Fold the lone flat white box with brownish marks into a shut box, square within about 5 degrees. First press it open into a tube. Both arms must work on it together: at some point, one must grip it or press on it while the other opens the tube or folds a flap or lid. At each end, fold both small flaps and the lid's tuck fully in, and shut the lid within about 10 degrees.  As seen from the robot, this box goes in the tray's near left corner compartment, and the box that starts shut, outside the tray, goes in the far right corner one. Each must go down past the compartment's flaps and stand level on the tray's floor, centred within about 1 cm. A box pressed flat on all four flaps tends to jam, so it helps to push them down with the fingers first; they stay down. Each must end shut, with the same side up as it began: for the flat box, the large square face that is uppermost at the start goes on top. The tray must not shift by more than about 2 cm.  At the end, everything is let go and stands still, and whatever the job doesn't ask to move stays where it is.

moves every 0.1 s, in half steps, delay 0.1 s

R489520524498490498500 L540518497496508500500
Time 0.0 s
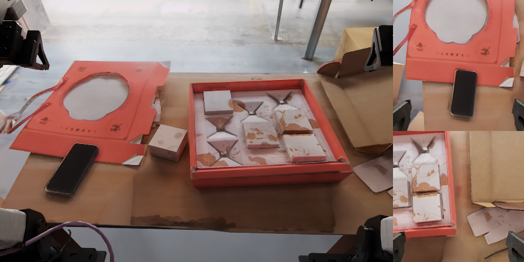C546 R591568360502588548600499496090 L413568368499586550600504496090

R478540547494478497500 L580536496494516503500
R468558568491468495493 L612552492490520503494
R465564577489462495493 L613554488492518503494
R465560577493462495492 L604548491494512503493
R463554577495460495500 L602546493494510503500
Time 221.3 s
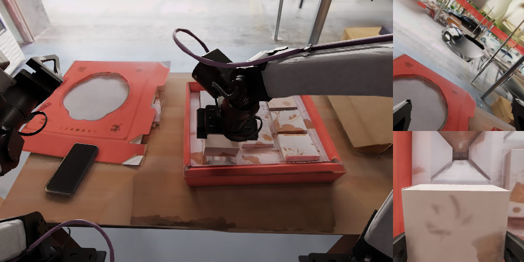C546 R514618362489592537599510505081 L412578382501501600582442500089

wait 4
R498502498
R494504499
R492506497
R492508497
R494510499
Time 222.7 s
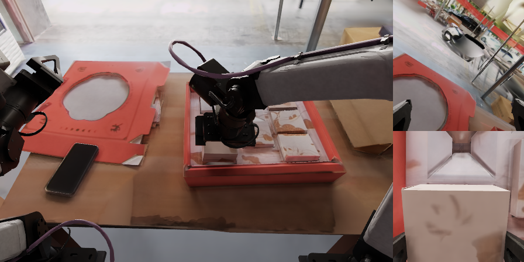C546 R513622361489592537599510505081 L412578382501502600582442500089

R506502497
R509500493
R509496493
R507490493
R504486498498500498500
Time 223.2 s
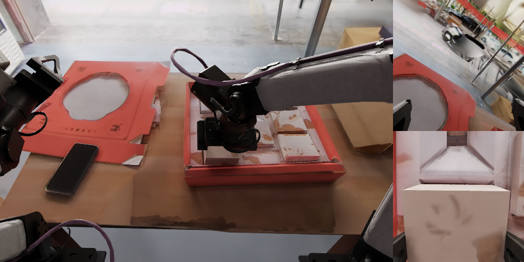C546 R514625360490593536599509505081 L412578382501502600582442500089

R502488500495500495500
R500488500493500491500
R500492502491500489500
R500496502489500489500
R500496500488500487500
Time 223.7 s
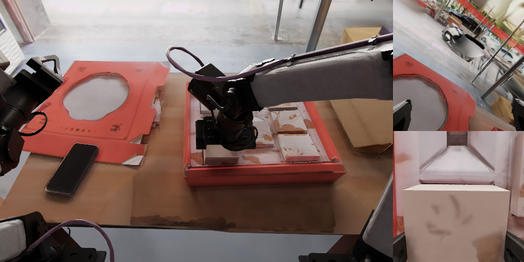C546 R514624361494594533600505505081 L412578382501502600582442500089

R500498500491500489500
R500498500491500489500
R502496500493500491500
R500494500493500493500
R502492500495500495500
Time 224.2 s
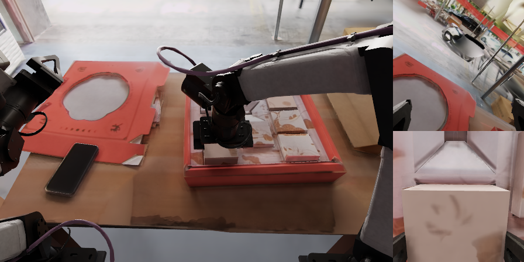C546 R513625361499596528600499505081 L412578382501502600582442500089

R502492500496500497500
R500492500
R498494502
R500494502
R500496500
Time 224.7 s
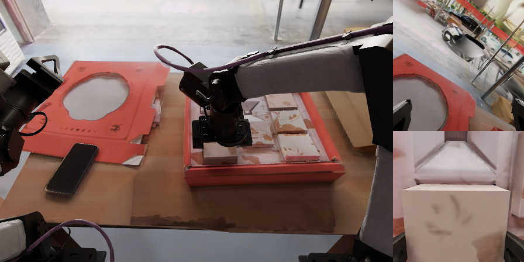C546 R513625361500596527600498505081 L412578382501502600582442500089

hold
hold
hold
hold
hold
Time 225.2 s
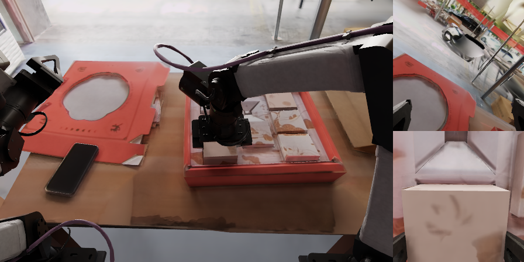C546 R513625361500596527600498505081 L412578382501502600582442500089

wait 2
R500506500
R500512500
R500518500
R502524500
R502530498
R502534498
R502530498
R502536498
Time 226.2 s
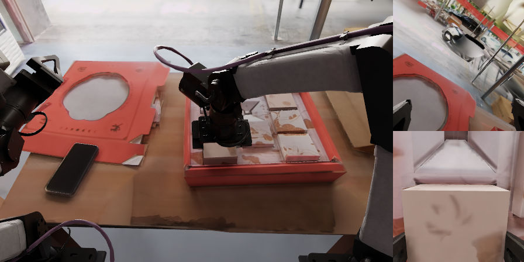C546 R513626361500596527600498505081 L412578382501502600582442500089

R504540498
R503540496
R503536496
R505534493
R505532493
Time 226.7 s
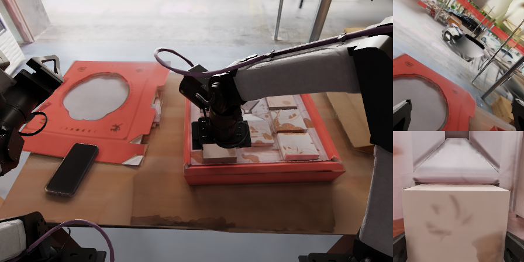C546 R513627362500596528600499505081 L412578382501502600582442500089

R505534493
R505532493
R505530491
R505530491
R505528491
R505528491
R505528491
R505528493
R505528493
R505528493
R505528491
R505528491
R505528491496502497500
R505526491496502497500
R505524491496504497500
R505522491496506497500
R505522491496506497500
R505522491496506497500
R505522491496506497500
R505522491496506497500
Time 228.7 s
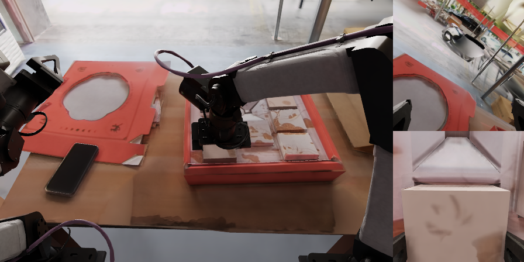C546 R512627362500596529600499504081 L412578382501502600582442500089

R505522491494506499500
R505522493494504499500
R505522491494504499500
R505520491494504499500
R505520491494504499500
R505520491494504499500
R505520491494504499500
R507520491494504499500
R505520491494504499500
R505520491494504499500
R505520491494504499500
R505520491494502499500
R505522493494498499500
R507522493494494499500
R505522491494492499500
R505522489494492499500
R505522489496492499500
R505522491496492499500
R505522491496492499500
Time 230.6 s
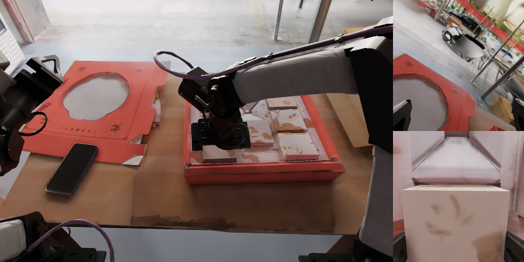C546 R512628362500596529600498504081 L412578382501502600582442500089

R505522491496492499500
R505522491496492497500
R505522491496492497500
R503522492494492499500
R503512494496494499500
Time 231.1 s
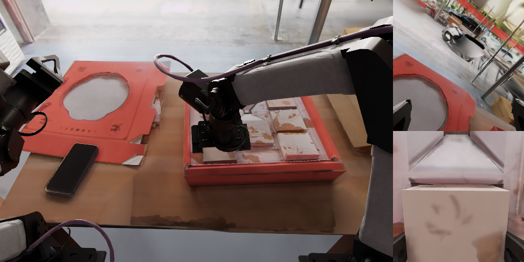C546 R513631361501596527600497506081 L412578382501502600582442500089

R501496496
R501496496
R501496496
R501496496
R501496496
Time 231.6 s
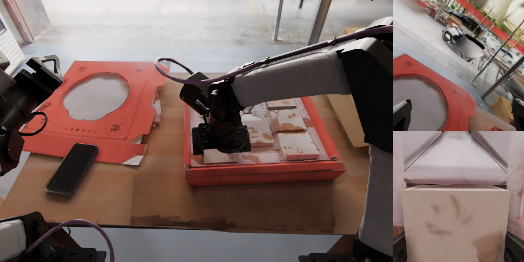C546 R513631361500596526600498507081 L412578382501502600582442500089

R504498498
hold
hold
hold
hold
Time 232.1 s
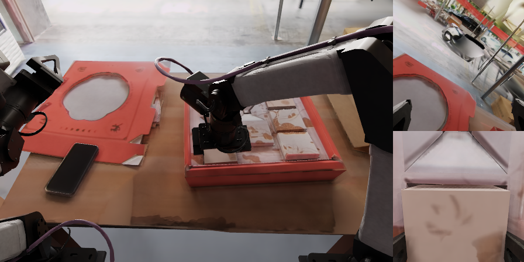C546 R513631361500596526600498508081 L412578382501502600582442500089

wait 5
R502500500
hold
hold
hold
hold
R500504500
R500506500
R500506500
R500506500
R500506500
R500506500
R500506500
R500506500
R500506500
R500504500
R500504500
R500504500
R500504500
R502504500
R502504500
R502504500500500500514
R500504500500500500509
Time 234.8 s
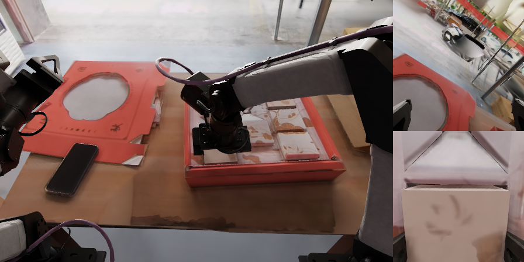C546 R513631361500596527600498507083 L412578382501502600582442500089

R500502500500500500507
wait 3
R502488502
R502476500
R502448500
R500420500
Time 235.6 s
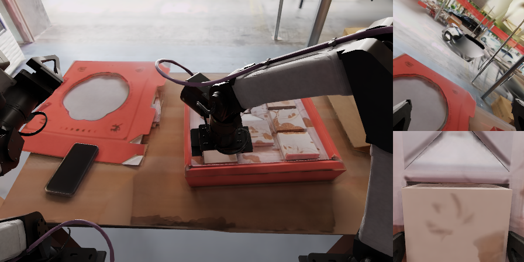C546 R514631360501597525600497508089 L412578382501502600582442500089

R493392507
R487374512507498507500
R519358522507498507500
R550350530507498507500
R589364531507498507500
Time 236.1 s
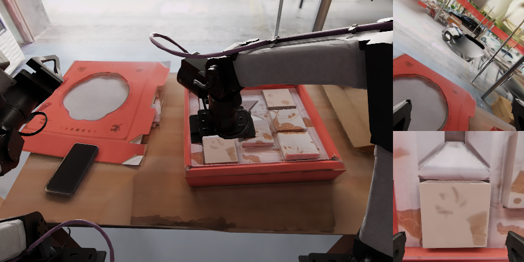C546 R516616363503597524600495506089 L412578382501502600582442500089

R608384525509496507500
R620416511511492507500
R624440505511490507500
R627456504513488506500
R623456513515486508500
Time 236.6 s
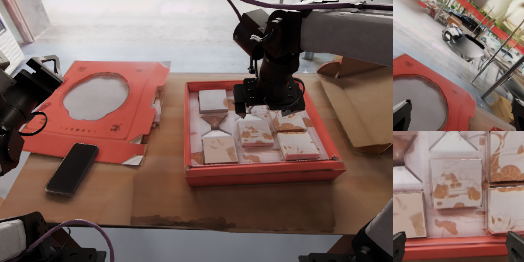C546 R544604367505596526600495500089 L412578382501502600582442500089

R617454518519484508500
R614452524523482509500
R612452527525480509500
R612452528527480507500
R596452528527480507500
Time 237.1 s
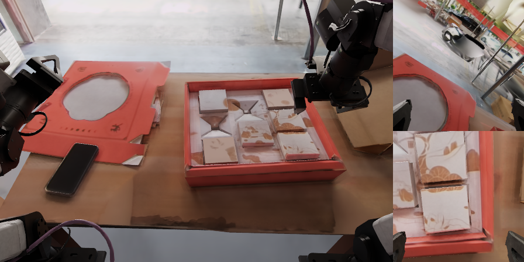C546 R574601368505596529600496497089 L412578382501502600582442500089

R582454528527478505500
R556456527525478505500
R536456528525478505500
R509458527523480503500
R497458527523484503500
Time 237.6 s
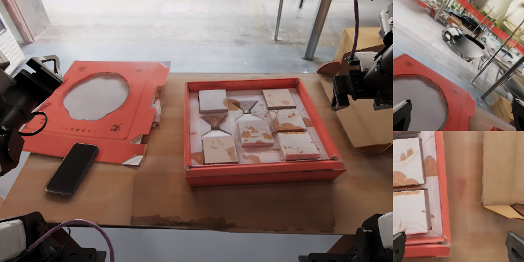C546 R590600368502595532600498500089 L412578382501502600582442500089

R489458528523486503500
R489458528521488504500
R489460526520490502500
R491460525520492502500
R495460523518494502500
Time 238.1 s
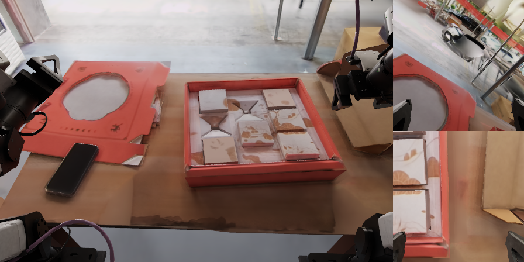C546 R589600369500594534600499504089 L412578382501502600582442500089

R496464519516496500500
R497476512510498501500
R499492504
hold
hold
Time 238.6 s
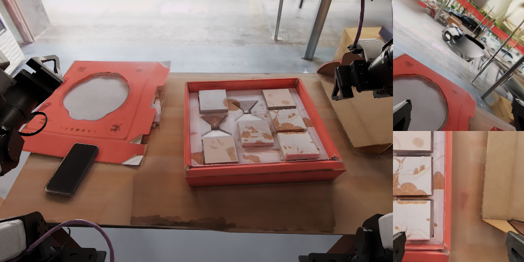C546 R589595372498591541600499506089 L412578382501502600582442500089

hold
hold
hold
hold
hold
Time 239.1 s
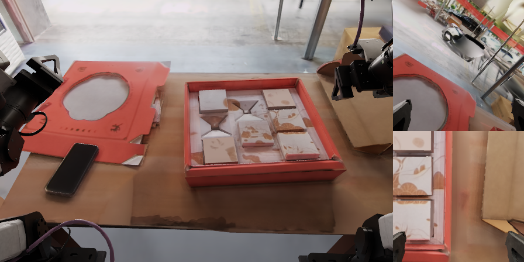C546 R589595372498591541600499506089 L412578382501502600582442500089

hold
hold
hold
hold
hold
